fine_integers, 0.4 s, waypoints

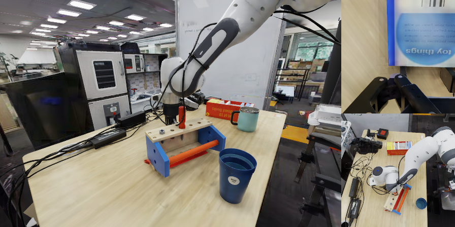R 691 147 10, 0 1 -100, -84 54 1, 52. Camera 313 604 342, 60 -72 -34, -77 -64 -1
69067,14682,1037,-15028,27542,187,5170

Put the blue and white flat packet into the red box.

66383,9094,1225,-13272,28528,-80,5206
